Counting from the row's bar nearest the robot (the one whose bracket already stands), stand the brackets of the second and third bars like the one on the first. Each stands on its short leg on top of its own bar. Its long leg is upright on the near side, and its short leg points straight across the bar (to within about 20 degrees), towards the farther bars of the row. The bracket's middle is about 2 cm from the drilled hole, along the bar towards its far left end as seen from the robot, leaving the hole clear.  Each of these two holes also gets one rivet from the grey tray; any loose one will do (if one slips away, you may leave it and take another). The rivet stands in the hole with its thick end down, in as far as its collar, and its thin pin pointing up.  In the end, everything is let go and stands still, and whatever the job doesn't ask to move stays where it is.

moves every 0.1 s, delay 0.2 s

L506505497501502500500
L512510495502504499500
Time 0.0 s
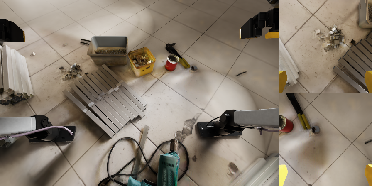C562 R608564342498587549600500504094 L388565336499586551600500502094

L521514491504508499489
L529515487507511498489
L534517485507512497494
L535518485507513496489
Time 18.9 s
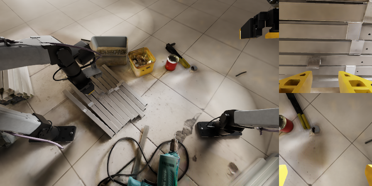C562 R608564342498587549600500504094 L437622317498600501575502434030

L504502477512500484500
L504504478512500484500
L503505479512500484500
L503505480511500485500
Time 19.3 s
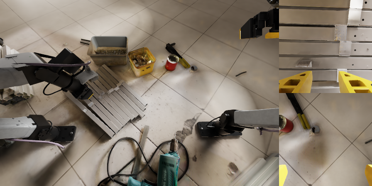C562 R608564342498587549600500504094 L439622313516597519575501434030

L502506482510500487500
L500506485508499489500
L499507487508499490500
L499507489509499491500
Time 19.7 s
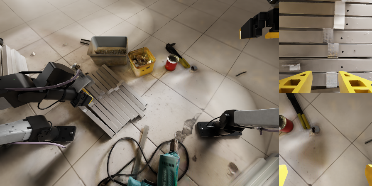C562 R608564342498587549600500504094 L441622308534587536574498433030

L499507489509499491500
L497507492506498494500
L496506495503498497500
L497506498
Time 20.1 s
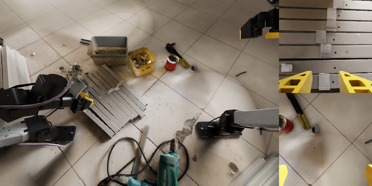C562 R608564342498587549600500504094 L442623305544578545573497432030

L497505498
L498505497
L497505497
L498504497
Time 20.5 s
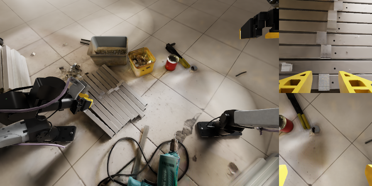C562 R608564342498587549600500504094 L442623305545576547574497433030

L499502499
hold
hold
hold
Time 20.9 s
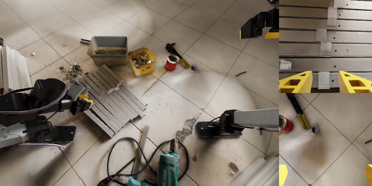C562 R608564342498587549600500504094 L442624304545576547574497433030

hold
L499503499499500502500
L499505499497500503500
L499505499497500503500
L498507498497500504500
L498506498497500504500
L498506499497500503500
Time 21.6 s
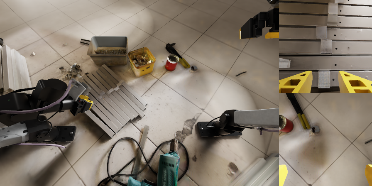C562 R608564342498587549600500504094 L441625304543578546575497433030

L498507499497500504500
L498507498496500504500
L498506498497500503500
L498505499497500503500
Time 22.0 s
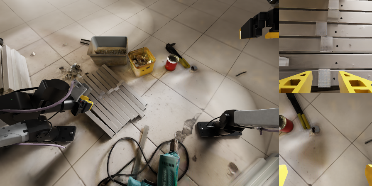C562 R608564342498587549600500504094 L441627304542580544575498433030

L498505499497500503500
L498507498497500504500
L498506498497500503500
L498506498497500503500
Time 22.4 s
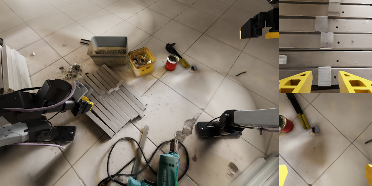C562 R608564342498587549600500504094 L440629303539582542575499433030

L497507498497500504500
L497507498496500504500
L497507498496500504500
L497507498497500504500
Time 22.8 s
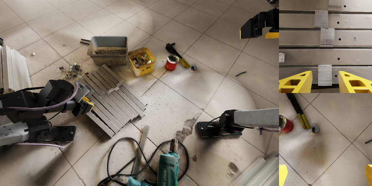C562 R608564342498587549600500504094 L440631303536584540575499433030

L498506497497500503500
L497506498497500503500
L497507498496500504500
L497507497496500504500
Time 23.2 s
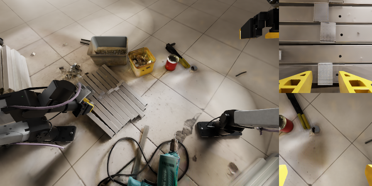C562 R608564342498587549600500504094 L439633302534586538575500433030

L500500500500500500500
hold
hold
hold
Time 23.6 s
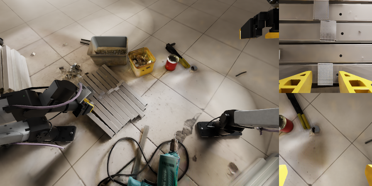C562 R608564342498587549600500504094 L439633302533587537575500433030

L499502499499500501470
L499502500499500501470
L500501500500500500485
L500500499500500500485
L500500499500500500485
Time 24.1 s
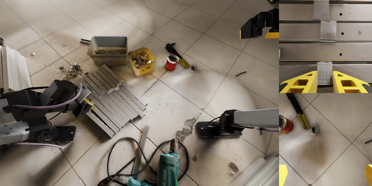C562 R608564342498587549600500504094 L439633302533587537575500434016

L500497500501500499490
L501494501502500497490
L501490501503500496490
L501487500504500495490
L500487499503500495490
L499487499503500495490
L500488499
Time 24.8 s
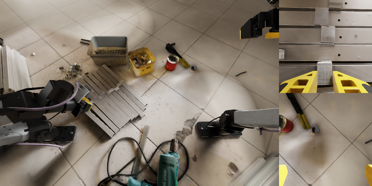C562 R608564342498587549600500504094 L439630303537584540575499434016

L501489499500500500490
L504489499495500504490
L509485500492500507490
L515482502489500509490
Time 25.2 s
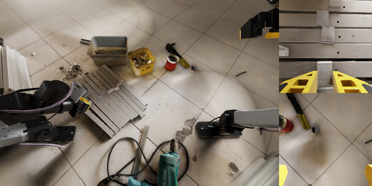C562 R608564342498587549600500504094 L438629302537583541575499434016

L518482501487500510490
L518483501486500510490
L520483500486500510490
L521485500486500510490
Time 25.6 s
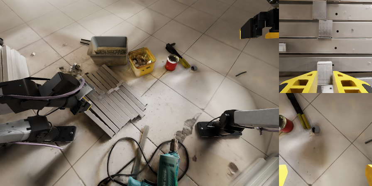C562 R608564342498587549600500504094 L439627301522594527575502434016

L522485499486500509490
L522488499485500509490
L522490498484500509490
L523493498484500509490
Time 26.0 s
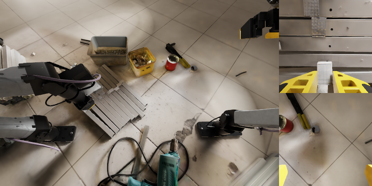C562 R608564342498587549600500504094 L442626300504599510575504434016

L523494496484500509490
L523497496484499509490
L523498496483499509490
L522500496484499508490
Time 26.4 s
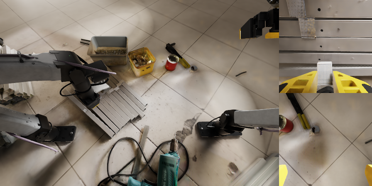C562 R608564342498587549600500504094 L446625299489599493574504433016

L521500497486499506490
L520499497488499505490
L518499497489499504490
L518500496489500504490
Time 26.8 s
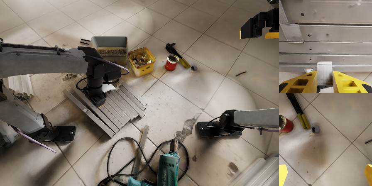C562 R608564342498587549600500504094 L450626298474593474575503434016

L517500496489500505490
L516500496491500503490
L513499497494500500490
L510497498496500498490
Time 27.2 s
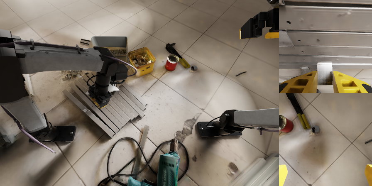C562 R608564342498587549600500504094 L453627298466587464575503434016

L509497498497500498490
L508497499498501498490
L507497498498501498490
L506498499
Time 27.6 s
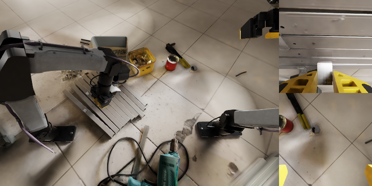C562 R608564342498587549600500504094 L454628297465586462575502434016

L504499499
L502500499
hold
hold
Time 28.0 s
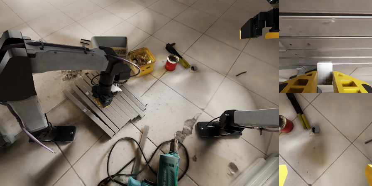C562 R608564342498587549600500504094 L455627297466586461575500434016

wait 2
L500501501500500501509
L501502502
L501503502499499501500
L500504502499500502500
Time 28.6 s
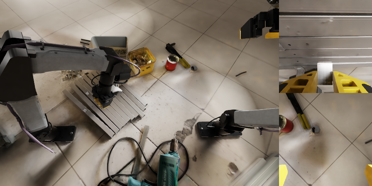C562 R608564342498587549600500504094 L456627297466586461575499434016

L499504501
L499504501499500502500
L499504501
L499505501499500502500
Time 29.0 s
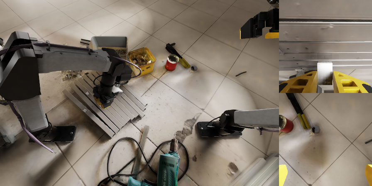C562 R608564342498587549600500504094 L456629297464584460575500434017

L499505500
L498505500499500502500
L498504500
L498506500499500502500
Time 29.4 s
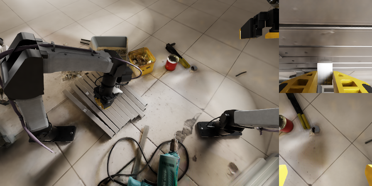C562 R608564342498587549600500504094 L455630297463583459575500434017

L500500500500500500500
hold
hold
hold
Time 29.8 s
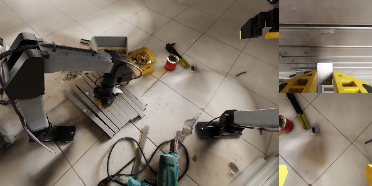C562 R608564342498587549600500504094 L455630297462583458575500434017

L501504501
L502507502
L502510503
L503513503
L502512503
L503513504
L504515505
L505515507
L507516508
L508517509
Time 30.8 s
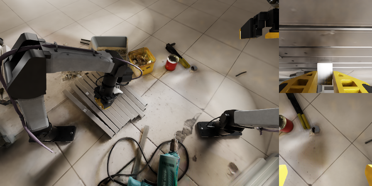C562 R608564342498587549600500504094 L455630297462582458575500433017

L509517511
L508517510
L507516509
L505514507
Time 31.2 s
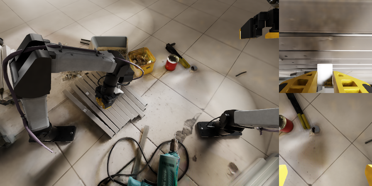C562 R608564342498587549600500504094 L456631297460581457574500433017

L504513507
L503512506
L502511506
L502510505
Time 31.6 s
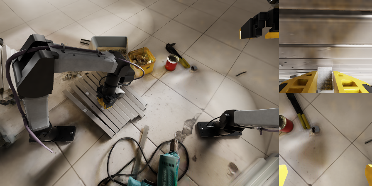C562 R608564342498587549600500504094 L457632298461582457574500433017

L502510505
L502510505
L501507504
L501504503
L500502502500500500500
L500499501
L501500502501500499514
L500501502
L500501502501499499496
